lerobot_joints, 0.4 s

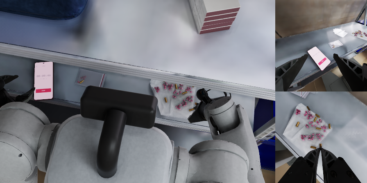R joints -109 -54 78 -106 -5 45 31, 323 -210 29, 37 23 -90, 66 -74 8, 6. L joints 121 -84 -142 -102 6 8 -73, 254 399 139, 74 -33 -59, -41 -91 0, 82. Camera -87 -63 1232, 33 6 -94, 19 -98 0
{"right_j1.pos": -108.7, "right_j2.pos": -53.9, "right_j3.pos": 77.8, "right_j4.pos": -106.0, "right_j5.pos": -4.9, "right_j6.pos": 45.3, "right_j7.pos": 31.2, "right_grip.pos": 7, "left_j1.pos": 121.4, "left_j2.pos": -83.6, "left_j3.pos": -141.8, "left_j4.pos": -101.8, "left_j5.pos": 6.3, "left_j6.pos": 7.6, "left_j7.pos": -73.5, "left_grip.pos": 100}

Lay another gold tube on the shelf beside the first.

{"right_j1.pos": -115.9, "right_j2.pos": -57.5, "right_j3.pos": 86.1, "right_j4.pos": -107.7, "right_j5.pos": -2.7, "right_j6.pos": 46.6, "right_j7.pos": 25.6, "right_grip.pos": 2, "left_j1.pos": 121.4, "left_j2.pos": -83.6, "left_j3.pos": -141.8, "left_j4.pos": -101.8, "left_j5.pos": 6.3, "left_j6.pos": 7.6, "left_j7.pos": -73.5, "left_grip.pos": 100}
